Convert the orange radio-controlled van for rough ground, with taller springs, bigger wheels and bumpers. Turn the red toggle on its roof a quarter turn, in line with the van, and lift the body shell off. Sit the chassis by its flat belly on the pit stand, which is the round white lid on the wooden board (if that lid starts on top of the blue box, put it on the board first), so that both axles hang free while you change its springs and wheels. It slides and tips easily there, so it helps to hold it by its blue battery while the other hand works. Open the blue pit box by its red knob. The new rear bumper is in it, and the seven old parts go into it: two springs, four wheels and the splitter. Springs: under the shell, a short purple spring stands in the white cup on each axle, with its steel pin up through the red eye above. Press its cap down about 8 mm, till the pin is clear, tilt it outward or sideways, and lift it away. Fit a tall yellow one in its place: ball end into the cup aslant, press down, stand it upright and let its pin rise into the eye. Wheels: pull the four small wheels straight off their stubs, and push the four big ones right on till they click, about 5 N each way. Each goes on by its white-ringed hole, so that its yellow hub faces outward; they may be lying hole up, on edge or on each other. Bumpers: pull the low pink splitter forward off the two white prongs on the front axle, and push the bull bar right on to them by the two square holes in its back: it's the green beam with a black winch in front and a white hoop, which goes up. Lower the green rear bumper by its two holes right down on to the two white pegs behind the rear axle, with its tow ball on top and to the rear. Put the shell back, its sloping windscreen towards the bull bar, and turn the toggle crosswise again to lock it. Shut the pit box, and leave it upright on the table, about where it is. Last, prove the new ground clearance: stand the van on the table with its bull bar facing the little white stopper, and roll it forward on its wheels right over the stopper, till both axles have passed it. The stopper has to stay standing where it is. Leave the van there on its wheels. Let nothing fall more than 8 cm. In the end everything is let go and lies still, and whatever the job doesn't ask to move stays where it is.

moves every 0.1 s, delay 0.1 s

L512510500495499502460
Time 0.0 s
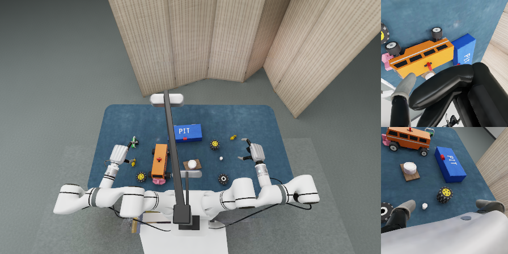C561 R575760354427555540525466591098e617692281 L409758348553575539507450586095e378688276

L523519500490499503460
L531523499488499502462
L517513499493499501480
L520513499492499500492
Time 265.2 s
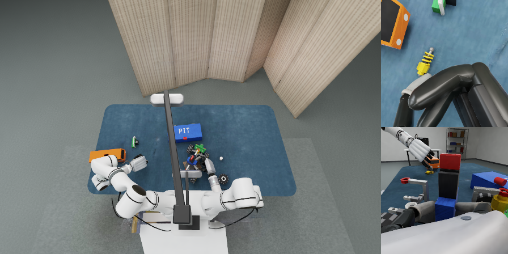C561 R505800344405514526526499596031e581749281 L406806347475591534592511538042e397711316

R500502499 L484504493
R500503499 L488503496499500500500
R500503499 L491503496498499500500
R500502499 L492502497
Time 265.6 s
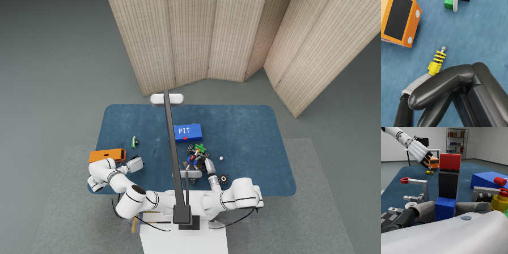C561 R505800344405514526526499596031e581749281 L400807345475591532591511539042e395713312

R500502499 L492502497e494499493
R500502499 L492502497499500500500
R500503499 L492501499
R500503499 L492501499499500500500
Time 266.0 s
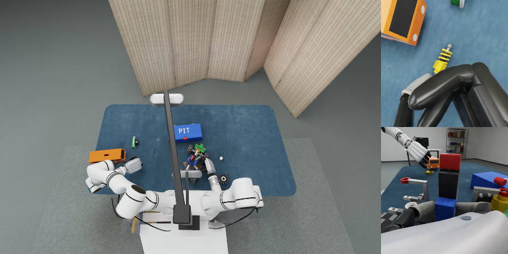C561 R505800344405514526526499596031e581749281 L398808344475592530591512539042e394713310

R500502499 L495501499
R500502499
R500502499
R500503499
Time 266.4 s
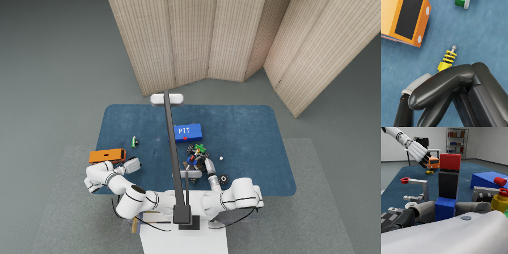C561 R505800344405514526526499596031e581749281 L396808344475592530591512539042e393714309

R500503499
R500502499
R500502499
R500502499
R500503499
R500502499
R500502499
R500503499
R500503499
R500502499
R500502499 L494505506
R500502499 L489509510
R500502499 L489508511
R500503499 L494509507
R500502499 L498510503
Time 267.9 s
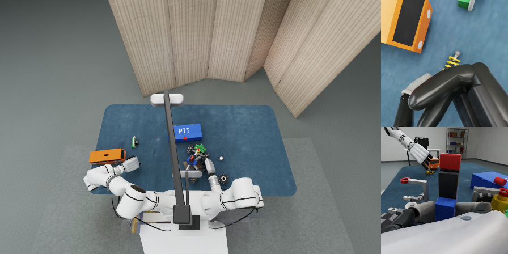C561 R505800344405514526526499596031e581749281 L393811346476592529591512539042e393718306

R500502499 L499510501
R500503499 L499508501
R500502499 L499507502
R500502499 L499507501
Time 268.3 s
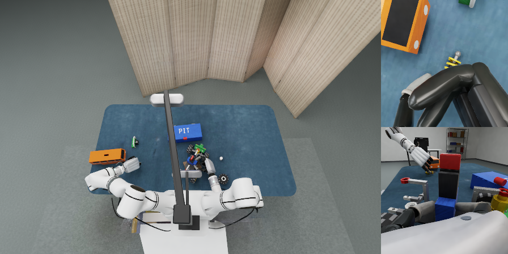C561 R505800344405514526526499596031e581749281 L393815347476592529591512539042e393722303

R500503499 L499507501
R500502499 L499506501
R500502499 L499503501500499501460
R500502499 L499502502500499501460
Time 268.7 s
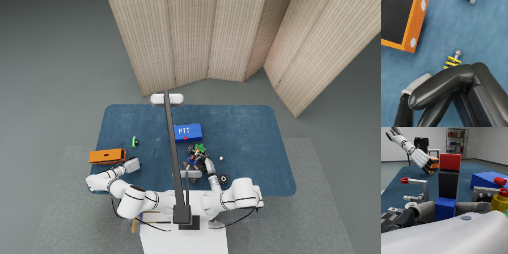C561 R505800344405514526526499596031e581749281 L393817346475592529591512539034e394725301

R500503499 L499500502500500500481
R500502499 L499500502501500501481
R500502499 L500500500501500501481
R500502499
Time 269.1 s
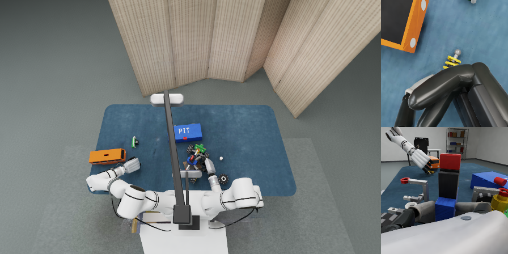C561 R505800344405514526526499596031e581749281 L393818347475592530591512539025e394725301

R500502499
R500503499
R500503499
R500502499
R500502499
R500502499
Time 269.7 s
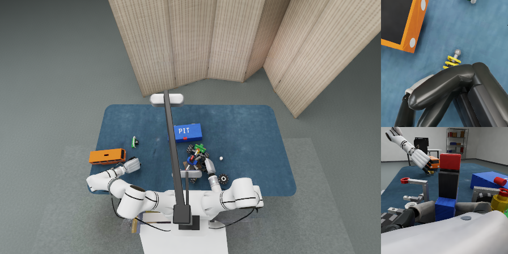C561 R505800344405514526526499596031e581749281 L393818347475592530591513539025e394724302

R500502499
R500502499
R500503499
R500503499
R500502499
R500502499
R500502499 L505497500500497500490
R500502499 L510494499500494500490
R500502499 L523495499499488498490
R500502499 L532498498499483498490
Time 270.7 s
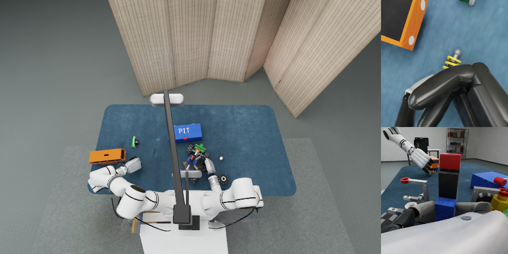C561 R505800344405514526526499596031e581749281 L394816347473592529590513542025e394721305

R500502499 L537500497499481498490
R500502499 L533500497499483498490
R500502499 L522500498499488498490
R500502499 L519501498499490499490
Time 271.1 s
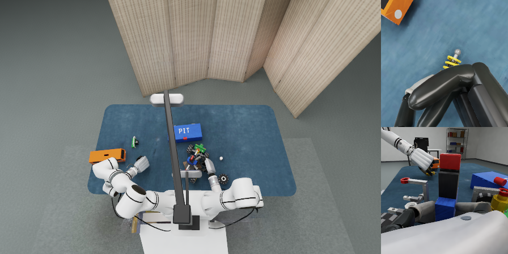C561 R505800344405514526526499596031e581749281 L408816346467592522576512564025e398716314

R500502499 L517501498499491500490
R500502499 L519501498499492498490
R500502499 L514501499500493499490
R500502499 L512501499500495499490
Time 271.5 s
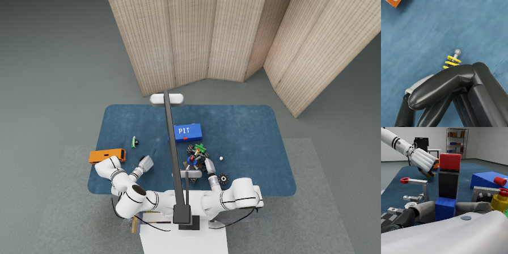C561 R505800344405514526526499596031e581749281 L414816346464592517568513572025e400716316

R500502499 L509500499500497499490
R500502499 L506502500500497499490
R500503499 L507504500500497499490
R500502499 L508504500500497500490
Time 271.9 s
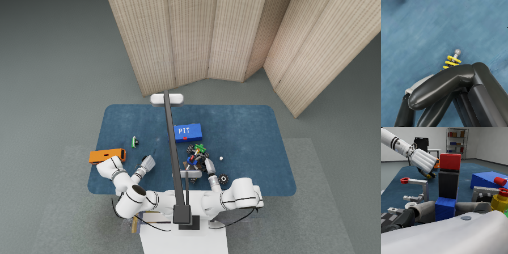C561 R505800344405514526526499596031e581749281 L417816346464592515564513576025e401718316

R500502499 L506504499500497500490
R500502499 L504502499500498499522
R500502499 L502501499500499499522
R500502499 L500500499500499500514
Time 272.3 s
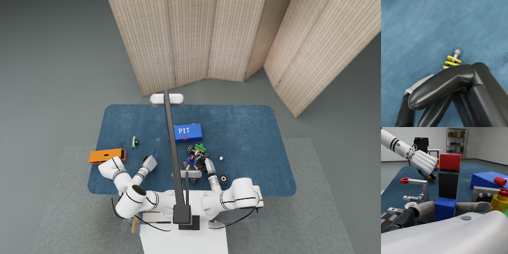C561 R505800344405514526526499596031e581749281 L419817346464592514562513577029e402719316

R500502499 L500500499500499500505
R500502499
R500502499
R500502499
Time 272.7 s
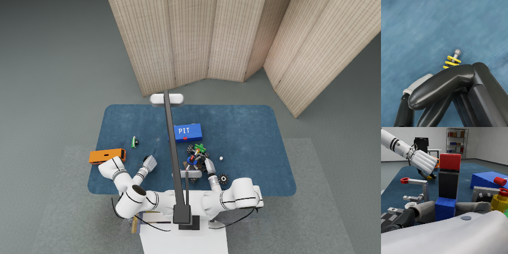C561 R505800344405514526526499596031e581749281 L419817346463592514562513578035e402720316

R500502499 L500501500502508498500
R500502499 L500501500505515497500
R500502499 L497500498506519498500
R500502499 L499500498506519498500
R500502499 L499500499506519498500
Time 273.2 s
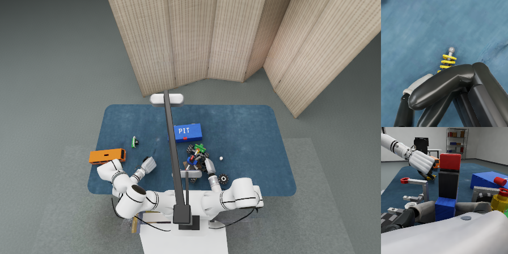C561 R505800344405514526526499596031e581749281 L419818346471592525574506567035e401721313

R500502499 L500500499505519498500
R500502499 L499499500503511499500
R500502499 L499500500501503500500
R500502499
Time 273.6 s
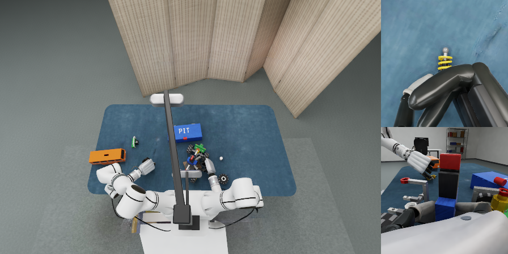C561 R505800344405514526526499596031e581749281 L419817346480591536587500548035e400724309

R500502499
R500502499
R500502499
R500502499
R500502499
R500502499
R500502499
R500502499
R500502499
R500502499
R500502499 L501500499500498500500
R500502499 L501501499500495500500
R500502499 L501501500500496500461
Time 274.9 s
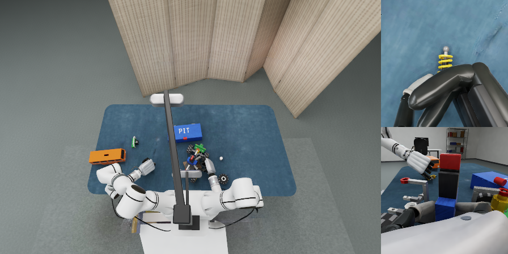C561 R505800344405514526526499596031e581749281 L419818345479591536587500550036e400725309

R500502499 L500501500500498500461
R500502499 L500500501500500500484
R500502499 L500500501500500500484
R500502499 L500500500500500500484
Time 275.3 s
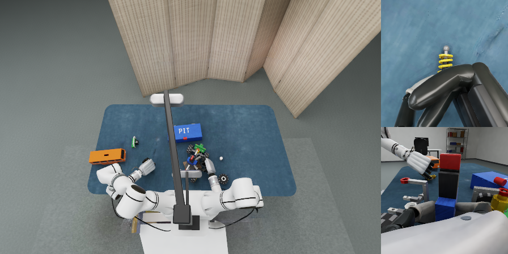C561 R505800344405514526526499596031e581749281 L419818345479591536586500552022e400725309

R500502499
R500502499
R500502499
R500502499
R500502499
R500502499
R500502499
R500502499
R500502499
R500502499
R500502499
R500502499
R500502499
R500502499 L502490499500499499490
R500502499 L504480498
R500502499 L513477500496497493490
R500502499 L521482499491494487490
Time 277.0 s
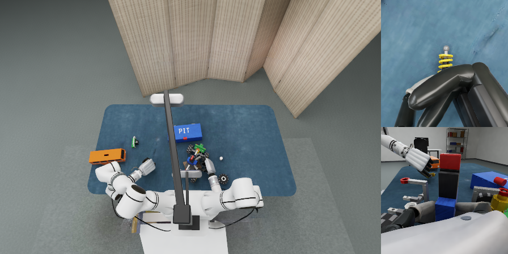C561 R505800344405514526526499596031e581749281 L421813344481592533585499553022e399721311

R500502499 L525485499490493486490
R500502499 L525487499491493486490
R500502499 L524488499491493487490
R500502499 L523489499490493487490
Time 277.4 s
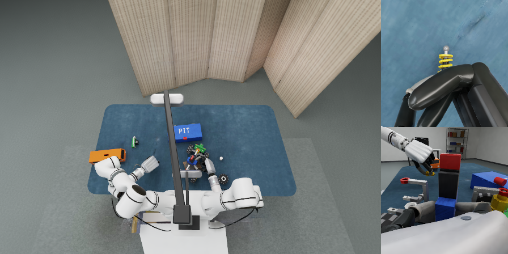C561 R505800344405514526526499596031e581749281 L431808343498598518578490562022e400715316

R500502499 L524488500490493486490
R500502499 L523489499491493487490
R500502499 L523489499491493487490
R500502499 L524489499490493486490
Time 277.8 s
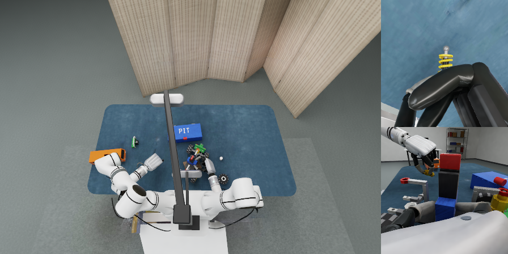C561 R505800344405514526526499596031e581749281 L440804342515599506570485570022e401712319

R500502499 L523489499490493486490
R500502499 L522490498490493487490
R500502499 L520491498491494487490
R500502499 L520491499491494487490
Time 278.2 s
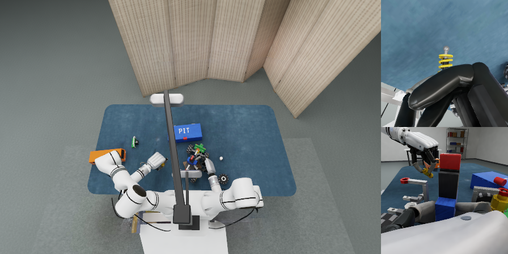C561 R505800344405514526526499596031e581749281 L451799340537592493557483580022e402710320

R500502499 L519492498490493487490
R500502499 L519493498490493486490e496501497
R500502499 L517494498490493486490e496503495
R500502499 L515494498490493487490
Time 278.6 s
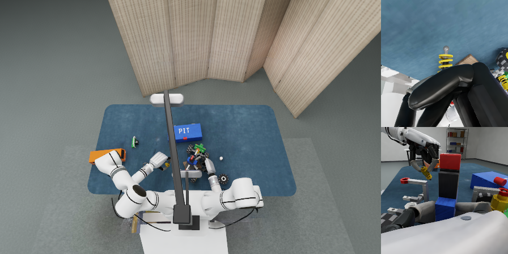C561 R505800344405514526526499596031e581749281 L459796339554583485547485587022e402710320

R500502499 L515495498491493487490
R500502499 L515496497490493486490
R500502499 L514497496490493486490
R500502499 L513497497490493487490
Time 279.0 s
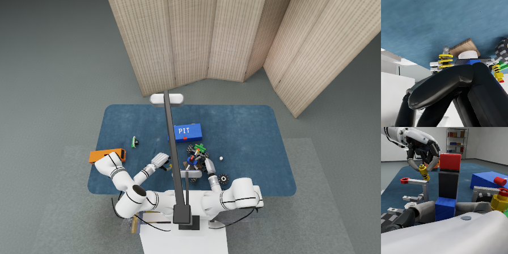C561 R505800344405514526526499596031e581749281 L466794338574565480534490594022e401712319

R500502499 L513498496490493487490
R500502499 L513498497490493487490
R500502499 L512498497490493487490
R500502499 L512498497490493486490
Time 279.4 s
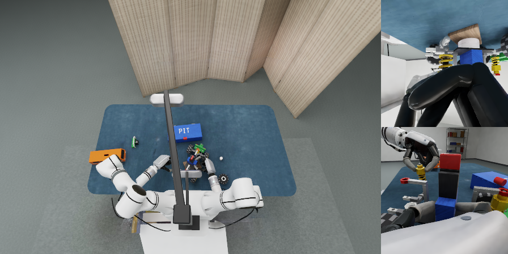C561 R505800344405514526526499596031e581749281 L472792336587545480523499597022e401716316

R500502499 L512499497490493486490
R500502499 L512499496490493487490
R500502499 L513498496490493487490
R500502499 L513499496490493486490
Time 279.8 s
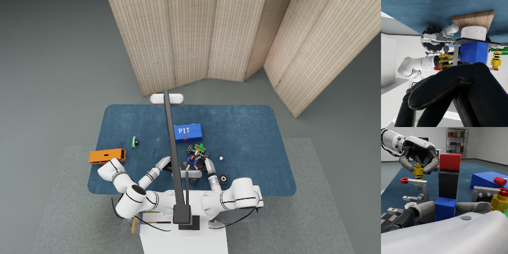C561 R505800344405514526526499596031e581749281 L477791335596524484514510599022e401722314

R500502499 L512503496494495491490
R500502499 L509506496497498496490
R500502499 L507506497498498498490
R500502499 L505505498499498499490
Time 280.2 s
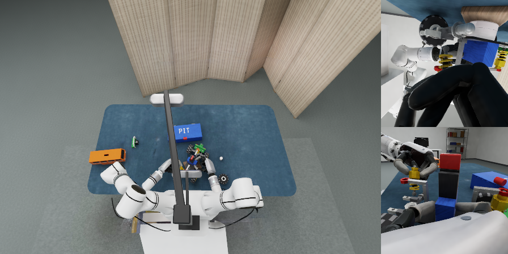C561 R505800344405514526526499596031e581749281 L481793333599511488510517598022e403727311

R500502499 L506504498499499498490
R500502499 L505504499499499498490
R499502499 L505504498499499498490
R499502499 L504504498
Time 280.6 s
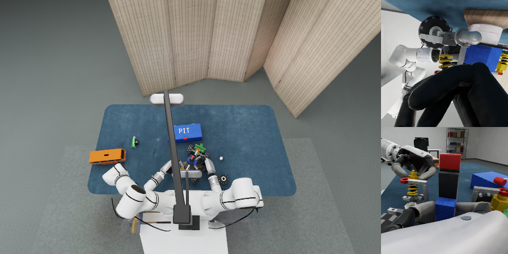C561 R505800344405514526526499596031e582749281 L484794332599509490509518598022e404730310

R500502499 L502502499
R500502499
R500502499
R500502499
R500502499
R500502499
R500502499
R500502499
R500502499
R500502499
R499502499
R499502499
R500502499
R500502499 L501504500499500503490
R500502499 L502508500499501505490
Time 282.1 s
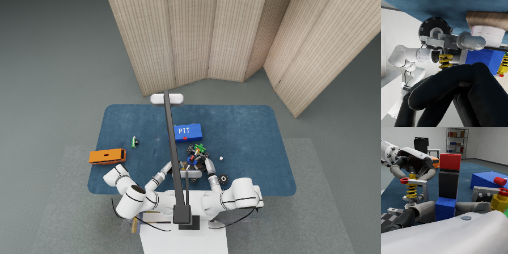C561 R505800344405514526526499596031e582749281 L484795331599509490508518598022e405731309

R500502499 L505508498501501505490
R499502499 L505509497502500505490
R499502499 L503509498502499505490
R500502499 L503508498502500505490
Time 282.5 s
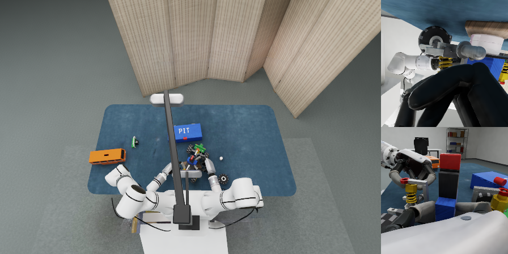C561 R505800344405514526526499596031e582749281 L486798331598515490508517598022e406732309

R500502499 L501506499501500504490
R500502499 L501503499503500507490
R500502499 L502502498505500510490
R500502499 L502501498505500511490
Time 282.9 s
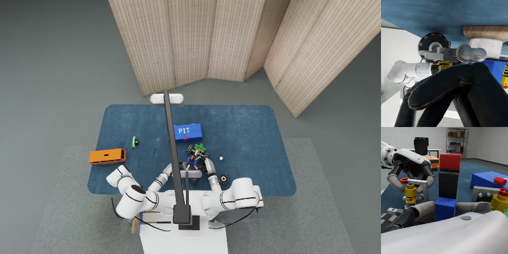C561 R505800344405514526526499596031e582749281 L488799330596525490507513599022e408734309

R500502499 L502501498505500512490
R500502499 L502501498505499512490
R500502499 L503501498505499511490
R500502499 L501501499503500506490
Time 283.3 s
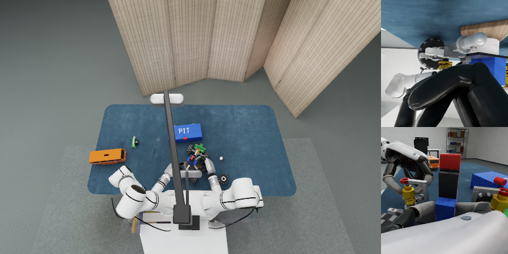C561 R505800344405514526526499596031e582749281 L489799329591540492506506600022e410735308

R500502499 Le497501496
R500502499 L498502500e496500496
R500502499 L498502500
R500502499 L498502500
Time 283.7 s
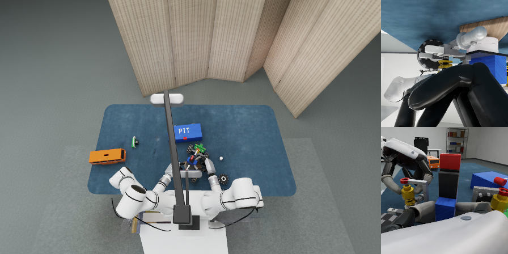C561 R505800344405514526526499596031e582749281 L490799329589544494505503600022e410736307

R500502499 L498502500
R500502499 L498502500
R500502499 L499502500
R500502499
R500502499
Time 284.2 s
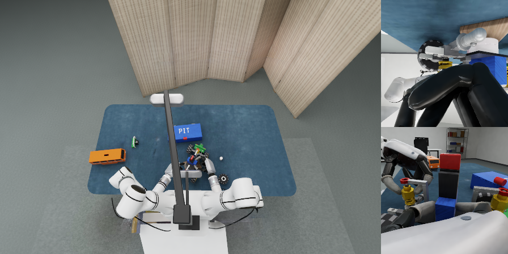C561 R505800344405514526526499596031e582749281 L490799329589545493506503600022e410736307

R500502499
R500502499
R500502499
R500502499 L499499500
R500502499 L500497500
R500502499 L500495500
R500502499 L500495501
R500502499 L500497501500499500522
R500502499 L500498501500499500522
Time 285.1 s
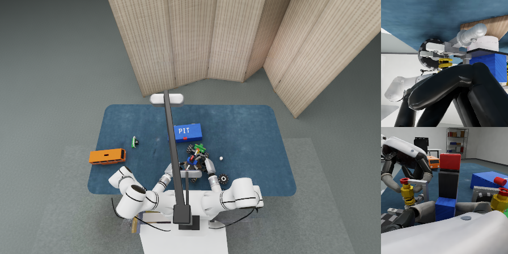C561 R505800344405514526526499596031e582749281 L489798329589545493506504600022e409736308

R500502499 L500498501500499499516
R500502499 L503496500
R500502499 L503496500
R500502499 L503496499
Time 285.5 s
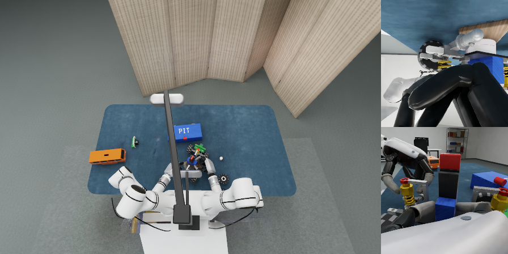C561 R505800344405514526526499596031e582749281 L489799329589546494504504600031e409736307

R500502499 L502497499
R500502499 L502498499
R500502499
R500502499
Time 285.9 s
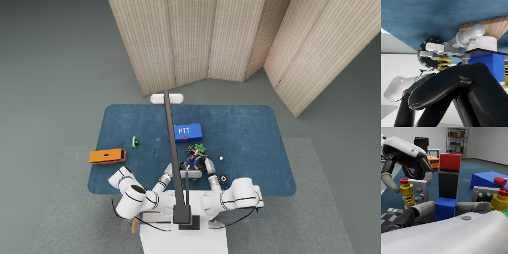C561 R505800344405514526526499596031e582749281 L489798329589545494505504600031e409736307

R500502499
R500502499
R500502499
R500502499
R500502499
R500502499
R500502499
R500502499
R500502499
R500502499
R500502499 L486496505500500501500
R500502499 L472492509500500502500
R500502499 L477495508
R500502499 L480500511500501507500
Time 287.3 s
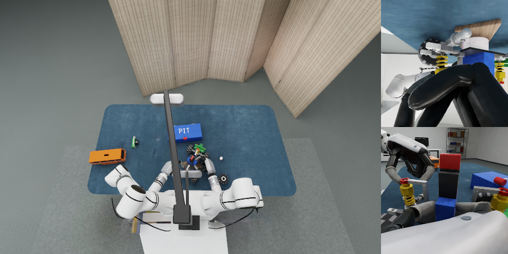C561 R505800344405514526526499596031e582749281 L483796331589546495504504600032e405731309

R500502499 L476501516500500512500
R500502499 L470501522501499514500
R500502499 L472500521500499513511
R500502499 L470501522500499514511
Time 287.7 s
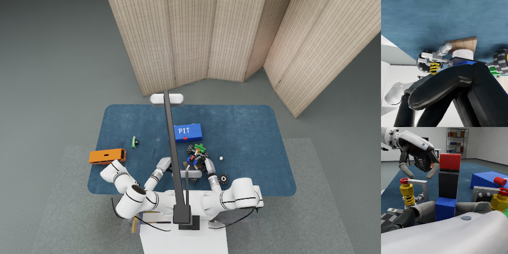C561 R505800344405514526526499596031e582749281 L473796337580560495503505600034e402723313

R500502499 L473501521501499512507
R500502499 L473501521501499512500
R500502499 L471502521500499514500
R500502499 L472501521500499513500
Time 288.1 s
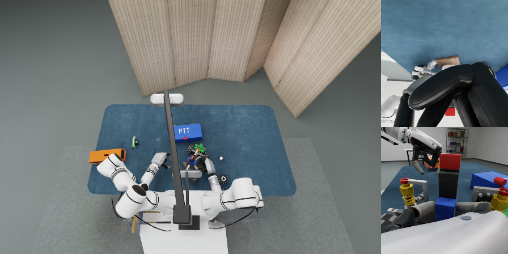C561 R505800344405514526526499596031e582749281 L461797344567574496501505600039e402714318

R500502499 L473500521500500513500
R500502499 L472501522500500514500
R500502499 L473500521501499513500e502483506
R500502499 L473501521501499513500e502485505
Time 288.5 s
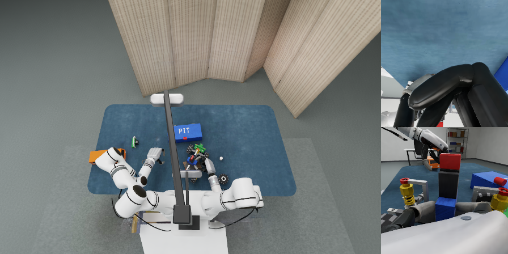C561 R505800344405514526526499596031e582749281 L449798352552586496499505600039e403706323

R500502499 L472501522501499513500
R500502499 L473500522501499512500
R500502499 L473500522500499513500
R500502499 L471501523500499514500
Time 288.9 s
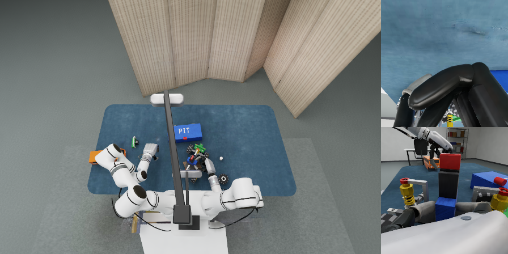C561 R505800344405514526526499596031e582749281 L437799360535594497496505600039e405701325

R500502499 L474500522501499512500
R500502499 L473501521501499512500
R500502499 L471501521500499514500
R500502499 L472501521500499513500
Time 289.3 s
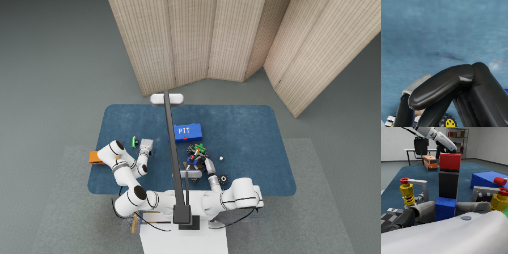C561 R505800344405514526526499596031e582749281 L426800368516599497494504600039e408697328

R500502499 L474501521501499512500
R500502499 L472502520500499514500
R500502499 L473502520500499513500
R500502499 L474502521500499512500
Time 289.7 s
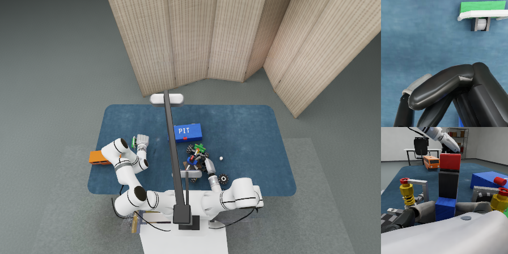C561 R505800344405514526526499596031e582749281 L414801376497600498492502600039e413697331

R500502499 L473502520500499513500
R500502499 L476501519500500512500
R500502499 L486501512500500507500
R500502499 L488501509500499506500
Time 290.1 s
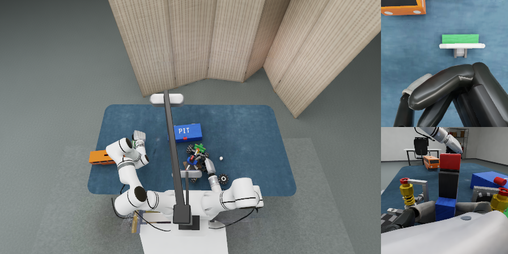C561 R505800344405514526526499596031e582749281 L403801383480598497491501600039e417699332

R500502499 L488502509500500506500
R500502499 L489501510501500505500
R500502499 L490500508500500505500
R500502499 L492501506500499504500
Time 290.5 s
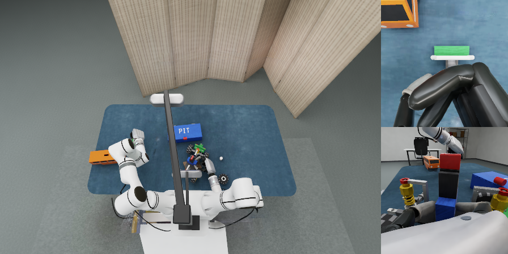C561 R505800344405514526526499596031e582749281 L399802386473596498491500600039e418701333

R499502499 L494500506500499503500
R500502499 L496500505500500503500
R500502499 L495500505
R499502499 L495501505500500502500
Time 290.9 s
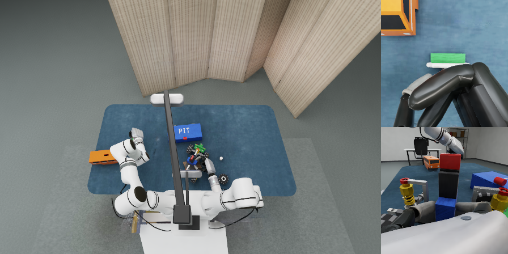C561 R505800344405514526526499596031e582749281 L396802388468595497490499599039e420703333

R500502499 L495500505500500503500
R500502499 L498501502
R499502499
R499502499
